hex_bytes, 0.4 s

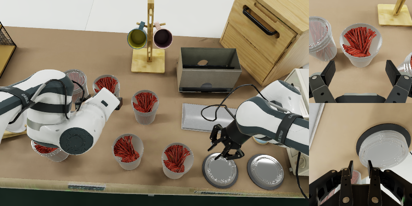R 246 800 288, -41 88 -23, 52 1 -85, 35. L -163 707 460, -2 64 77, 100 0 2, 88. Camera 857, 3 85 53, 100 -4 0

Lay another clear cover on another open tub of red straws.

8007FE80A8008008009AD7EC7F87FE800800800000
